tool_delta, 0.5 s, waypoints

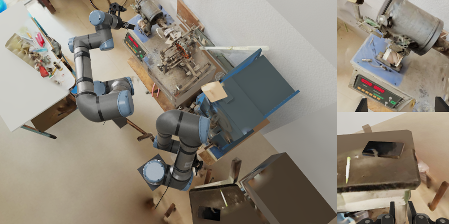R 167 1933 26, 20 64 -74, -98 15 -13, 20. L -241 1583 873, 37 87 34, 89 -23 -39, 88. Camera 1831, 0 98 22, 100 0 0

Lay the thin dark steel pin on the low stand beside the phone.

R429457329586536445499 L497423572501500470500
